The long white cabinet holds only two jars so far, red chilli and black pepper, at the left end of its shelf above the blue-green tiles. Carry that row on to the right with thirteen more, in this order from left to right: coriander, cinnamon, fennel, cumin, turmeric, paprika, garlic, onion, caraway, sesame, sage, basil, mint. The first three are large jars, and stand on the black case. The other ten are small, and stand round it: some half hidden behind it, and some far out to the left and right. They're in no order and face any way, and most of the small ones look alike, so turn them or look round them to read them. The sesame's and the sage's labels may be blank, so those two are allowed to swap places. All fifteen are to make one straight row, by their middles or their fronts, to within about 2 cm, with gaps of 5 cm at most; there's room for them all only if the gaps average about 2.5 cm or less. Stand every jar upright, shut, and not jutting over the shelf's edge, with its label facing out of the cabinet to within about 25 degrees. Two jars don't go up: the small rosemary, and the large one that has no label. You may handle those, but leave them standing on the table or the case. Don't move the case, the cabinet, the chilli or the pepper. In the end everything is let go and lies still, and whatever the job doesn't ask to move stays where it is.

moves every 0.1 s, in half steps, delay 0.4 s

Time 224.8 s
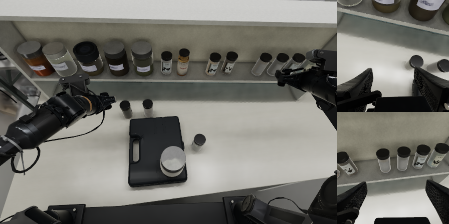C559 R610602351509554584600498490099 L441626334489579561597495525071

R452486450514508499500 L551550513488488505500
R460486456514506499500 L539548514490490505500
R468488462514506499500 L529542512492492506500
R483488477512504499500 L516528507494494506500
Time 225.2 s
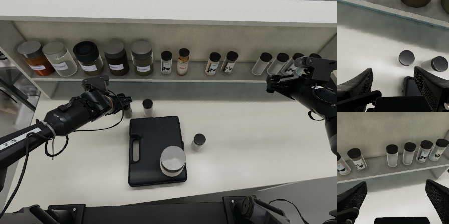C559 R598600341515551585599498484099 L454635337487583553596497529071

R487490481510502501500 L506524508496496506500
R487490485510502499500 L499524510498496506500
R485490485510500501500 L497524510498496504500
R487490487510502499500 L497524510498496504500
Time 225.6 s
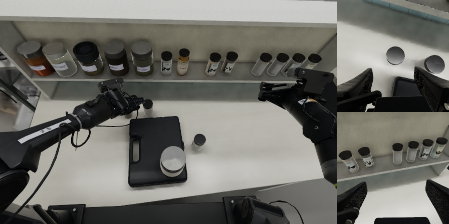C559 R591599334517547586598499482099 L461641340485585550595498532071

R489490487510500499500 L497520510
R491490490510500501500 L499518512
R491490490510500499500 L501518512
R488490491510500499500 L501518512
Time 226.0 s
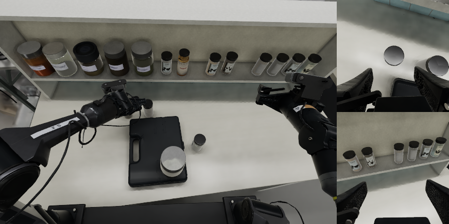C559 R588599331517545588598500481099 L462645341483586548594500534071

R492490496508500500500 L499512510
R498490498506500498500 L498508508
R500492502 L496504506
R500492502 L496504506
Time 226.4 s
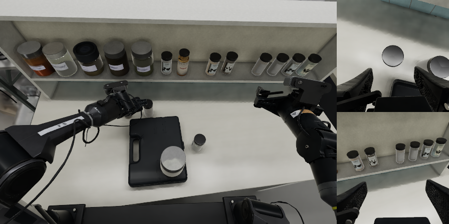C559 R586598328517543589598500481099 L462648342482586548594501534071

R500492502 L496504506
R500492502 L496504504
R500494502 L498502502
R500496502 L498502500
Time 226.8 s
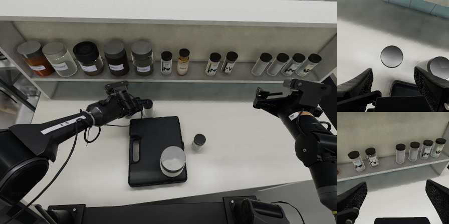C559 R585598327517542589598500481099 L463649342482586548594501534071

hold
hold
hold
hold
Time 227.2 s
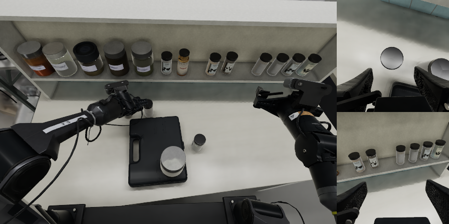C559 R585597328517540590598500481099 L462649343482586548594501534071

L493516512
L489532527
L486542535
L490542536
L494532530
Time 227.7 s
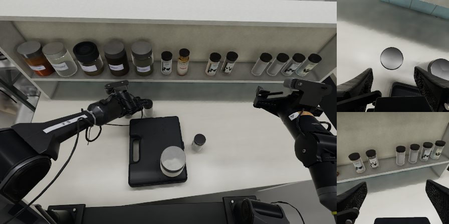C559 R585597328517540590598500481099 L462649343482586548594501534071

L499524524
L501516518
L501510516
L503506512
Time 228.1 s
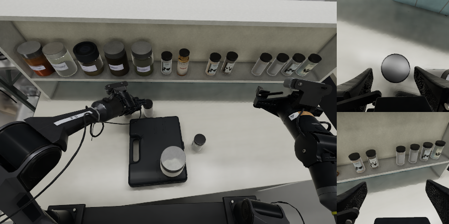C559 R585597328517540590598500481099 L459656348480586546594503535071

L503504510
L504502506500500498460
L504500504500500498460
L504500504502500498460
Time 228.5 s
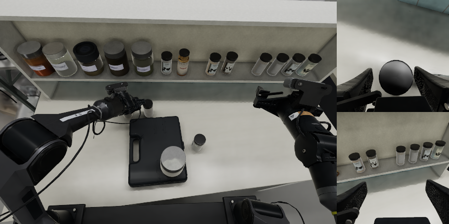C559 R585597328517540590598500481099 L458659350480586546594503535071

L502500502500500498460
L504500500500500498460
L502500500500502500460
L502486502
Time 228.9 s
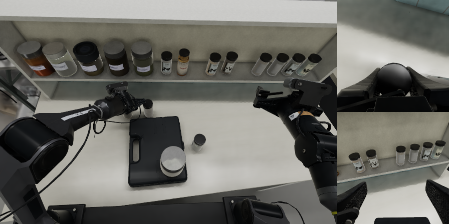C559 R585597328517540590598500481099 L458660351480586547594502535042

L502470502
L502446500
L500426498502500500490
L496436498
L496458498
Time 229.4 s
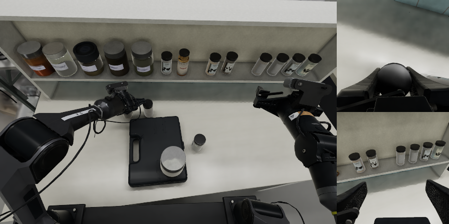C559 R585597328517540590598500481099 L459660351481586547594502535042

L498478496
L496486496
L498486496
L498488498
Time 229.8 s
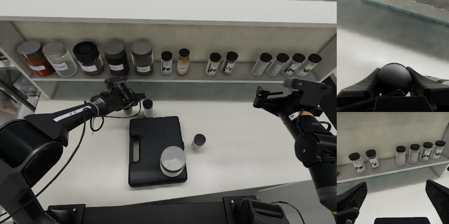C559 R585597328517540590598500481099 L460652352482586548594501535042

L500490498
L500494500
hold
hold
